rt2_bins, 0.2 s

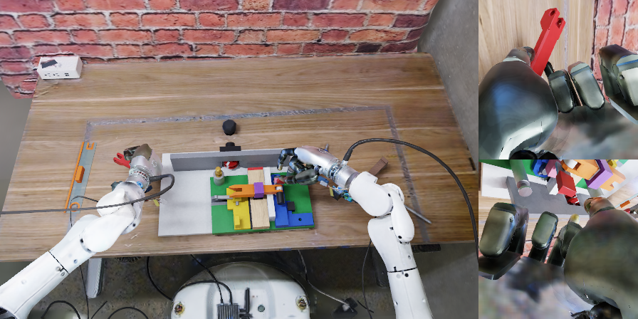R 486 -115 157, -2 86 -51, -100 -4 -3, 16, tips 43 -147 237, 44 -171 236, 32 -140 150, 53 -143 142, 67 -149 120. L 545 292 107, 38 51 -77, 86 -49 10, 19, tips -4 152 235, -6 185 236, 4 149 142, 22 154 132, 41 162 118. Camera 0 22 1123, 48 -2 -88, -5 -100 0

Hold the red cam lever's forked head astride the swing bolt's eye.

0 128 128 128 128 128 128 205 128 128 128 128 128 128 128 128 128 128 128 128 128 128 128 120 131 118 129 129 132 255 128 128 128 128 128 128 128 128 128 128 128 128 128 128 128
